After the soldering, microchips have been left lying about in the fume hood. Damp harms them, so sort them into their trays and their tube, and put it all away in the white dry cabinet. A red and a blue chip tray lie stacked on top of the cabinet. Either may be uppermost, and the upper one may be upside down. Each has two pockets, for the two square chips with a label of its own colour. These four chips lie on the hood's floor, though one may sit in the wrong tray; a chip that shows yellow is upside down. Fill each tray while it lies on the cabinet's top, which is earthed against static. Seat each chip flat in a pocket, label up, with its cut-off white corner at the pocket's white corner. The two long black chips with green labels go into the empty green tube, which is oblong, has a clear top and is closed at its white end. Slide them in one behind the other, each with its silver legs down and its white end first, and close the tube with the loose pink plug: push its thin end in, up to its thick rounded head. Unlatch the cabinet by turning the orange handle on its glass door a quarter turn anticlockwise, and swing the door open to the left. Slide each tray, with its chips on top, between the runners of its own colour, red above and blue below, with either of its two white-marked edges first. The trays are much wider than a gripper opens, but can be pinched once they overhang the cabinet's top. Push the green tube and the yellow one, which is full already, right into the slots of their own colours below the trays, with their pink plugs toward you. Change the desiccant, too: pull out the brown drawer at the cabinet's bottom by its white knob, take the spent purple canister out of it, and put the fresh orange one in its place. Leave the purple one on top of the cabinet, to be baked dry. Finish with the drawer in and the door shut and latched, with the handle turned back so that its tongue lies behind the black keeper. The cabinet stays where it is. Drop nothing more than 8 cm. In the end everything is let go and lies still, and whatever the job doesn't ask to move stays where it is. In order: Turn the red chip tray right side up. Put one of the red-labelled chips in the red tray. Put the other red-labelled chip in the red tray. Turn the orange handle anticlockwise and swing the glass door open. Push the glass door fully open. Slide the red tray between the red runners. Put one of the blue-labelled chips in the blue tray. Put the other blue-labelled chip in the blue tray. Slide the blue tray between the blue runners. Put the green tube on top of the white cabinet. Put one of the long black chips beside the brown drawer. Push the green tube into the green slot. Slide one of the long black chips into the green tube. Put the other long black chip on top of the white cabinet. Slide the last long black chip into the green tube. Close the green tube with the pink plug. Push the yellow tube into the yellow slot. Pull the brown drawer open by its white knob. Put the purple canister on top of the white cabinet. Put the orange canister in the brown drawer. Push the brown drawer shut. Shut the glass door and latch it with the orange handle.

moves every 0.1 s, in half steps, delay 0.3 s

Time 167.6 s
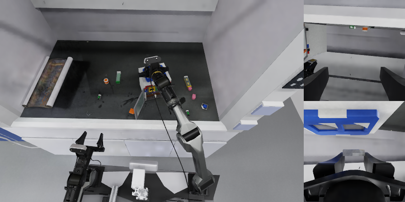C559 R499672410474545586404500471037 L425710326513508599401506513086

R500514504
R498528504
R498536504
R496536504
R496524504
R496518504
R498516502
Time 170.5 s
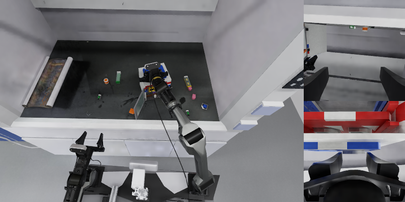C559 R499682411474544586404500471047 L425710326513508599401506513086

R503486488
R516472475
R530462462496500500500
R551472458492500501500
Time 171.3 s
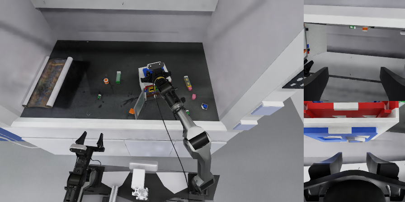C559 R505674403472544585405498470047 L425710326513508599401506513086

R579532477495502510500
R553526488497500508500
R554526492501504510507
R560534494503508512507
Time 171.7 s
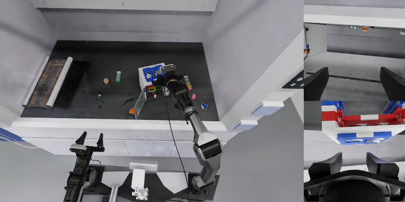C559 R520676397471547583405493471047 L425710326513508599401506513086

R574542495505512514500
R558536500503510512500
R558536502505514510500
R564540502505518508500
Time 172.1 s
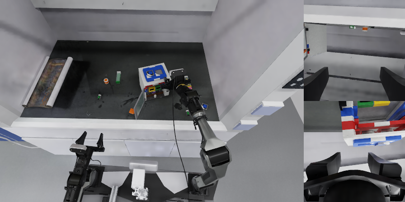C559 R530678394471544585404490473054 L425710326513508599401506513086

R578546499507524508500
R564542502504520506500
R564544502502522504500
R570548499502524502500
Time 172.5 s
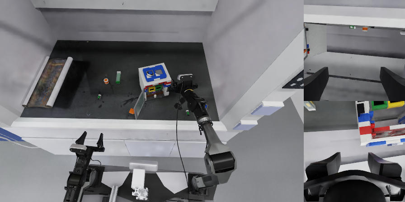C559 R541682392477538590403488481054 L425710326513508599401506513086

R580556497502528502500
R564552500500524502500
R564554500496524502500
R568560497494526500500
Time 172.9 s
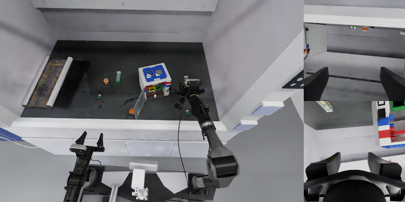C559 R552685390489534593401489492054 L425710326513508599401506513086

R578568493494530496500
R564562496492526497500
R562566494490524497500
R564572492486524497500
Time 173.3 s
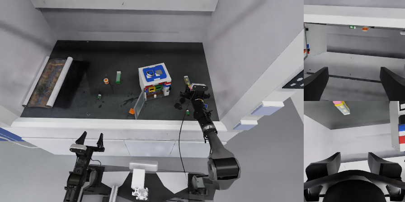C559 R562691388501532595401490505054 L425710326513508599401506513086

R569582487484526497500
R553574490484522499500
R547578491484520499500
R542580491482516497500
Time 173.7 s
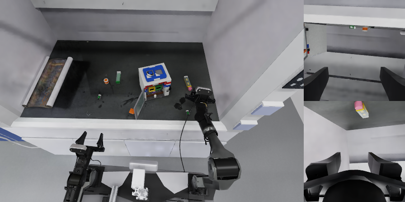C559 R573696385516532593402492520054 L425710326513508599401506513086

R540584491480516497500
R534582496478512499500
R526578498480510499500
R518572499482506499500
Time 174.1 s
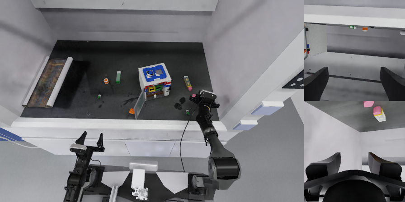C559 R581700382528534590405494532054 L425710326513508599401506513086

R512568499482504499500
R510566501482502501500
R510564501482502501500
R508564501482502501500
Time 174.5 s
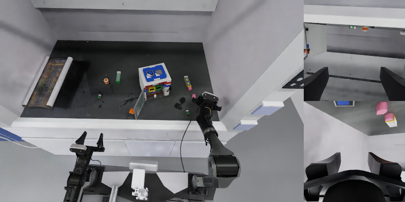C559 R586704381534536587408496538054 L425710326513508599401506513086

R508564501482502501500
R506564502482502501500
R502560502484500501500
R498556504486496501500
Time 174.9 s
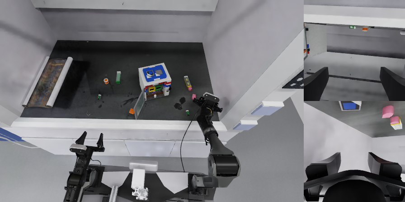C559 R588706380537538585409497541054 L425710326513508599401506513086

R494554506486496501500
R493552509486494501500
R491552509486494501500
R491552509486494501500
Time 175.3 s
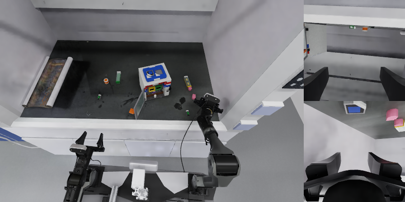C559 R589707379539538584410497543054 L425710326513508599401506513086

R490542507488494503500
R492526505492496503500
R494512502
R498504500
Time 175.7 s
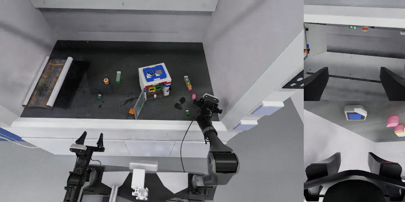C559 R589712380538542582409499542054 L425710326513508599401506513086

hold
hold
hold
R500506500
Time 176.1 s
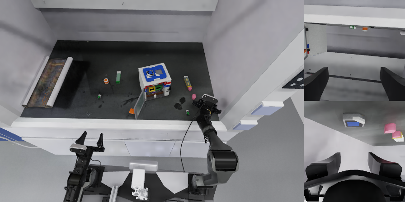C559 R588713380537544582409499541054 L425710326513508599401506513086

R502512500
R502530502
R504542502500504500500
R506532500
R506524500
R504520502
R502520502
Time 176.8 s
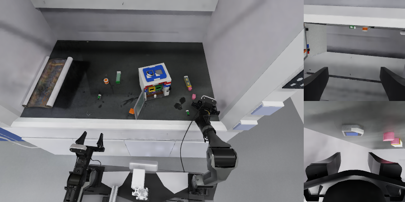C559 R588720380536546581409499541054 L425710326513508599401506513086

R500514502
R500508502504500498500
R502506502
R502506502
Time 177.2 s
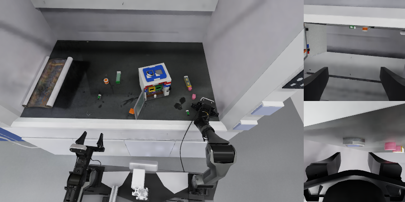C559 R588725380537547580409499542054 L425710326513508599401506513086

R506506500506502498500
R506504500506504498500
R506500502506504498500
R508496501506504496500
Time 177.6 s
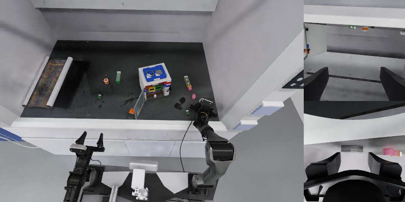C559 R587728380535548581408499540054 L425710326513508599401506513086

R506492502506504496500
R506488502506504496500
R506488500506502498500
R506488500506502498500
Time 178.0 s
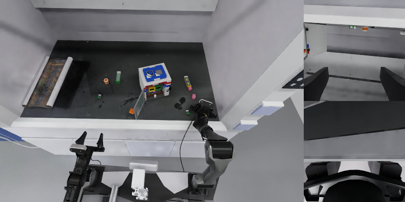C559 R588729380536548580409500541054 L425710326513508599401506513086

R506488500506504498500
R506488500506504498500
R504490500
R502494500
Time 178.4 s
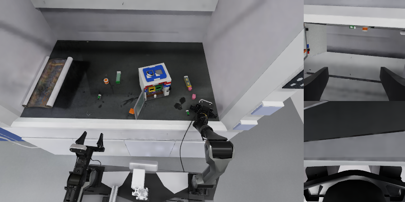C559 R588729380536547581409500541054 L425710326513508599401506513086

hold
hold
hold
R500498500500500500460
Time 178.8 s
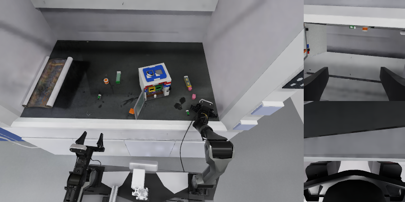C559 R588728380537545581409500542054 L425710326513508599401506513086

R500498500500500500460
R500498500500500500461
R500498500500500500464
R500498500500500500464
R498498500500500500464
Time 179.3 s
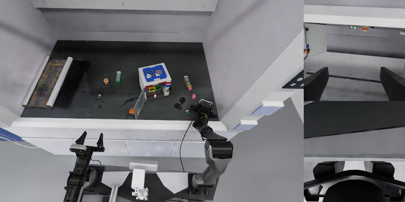C559 R588728380537545581409500542037 L425710326513508599401506513086

hold
hold
hold
hold
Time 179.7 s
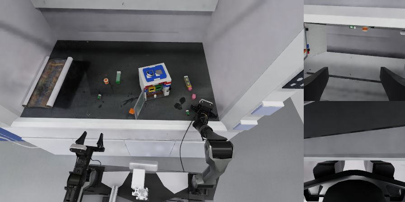C559 R588728380538546581409499542037 L425710326513508599401506513086

R500492502
R500484502
R489462511504494504490
R475444522509490507490
R447426546513482515490
